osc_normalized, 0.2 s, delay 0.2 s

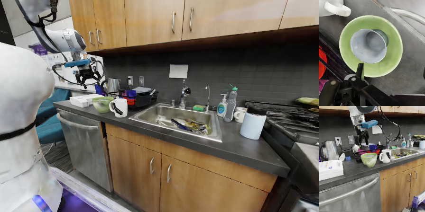R 466 322 331, 13 -18 -98, -50 84 -22, 88. Camera -47 -371 422, 90 32 -28, 35 -94 3

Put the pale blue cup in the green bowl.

done
